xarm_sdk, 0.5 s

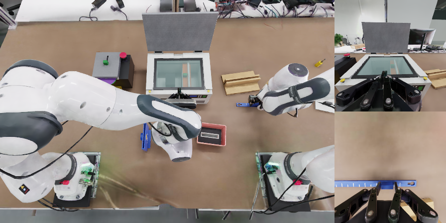R 339 -446 23, 0 0 -100, 5 100 0, 44. L 348 -9 182, 95 -1 -33, -2 -100 0, 1. Camera -14 35 938, 32 2 -95, 0 -100 -2
right.set_servo_cartesian([338.8, -445.7, 22.8, 179.7, -0.2, 177.1])
right.set_gripper_position(438)
left.set_servo_cartesian([348.0, -9.1, 181.7, -179.8, -71.0, -1.1])
left.set_gripper_position(6)

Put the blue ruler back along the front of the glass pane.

right.set_servo_cartesian([338.8, -445.7, 22.8, 179.7, -0.2, 177.3])
right.set_gripper_position(3)
left.set_servo_cartesian([348.8, -8.3, 181.9, -179.6, -71.2, -1.2])
left.set_gripper_position(1)
